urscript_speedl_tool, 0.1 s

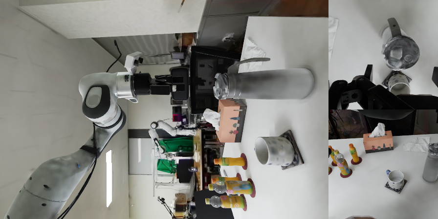R 494 31 -219, 0 100 -1, -77 1 64, 84. Camera 386, 97 -7 -25, 7 100 0

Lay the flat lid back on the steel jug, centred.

speedl(in_tool([-0.002, 0.001, 0.004, 0.00, 0.00, 0.00]), a=5)
rq_move(1)
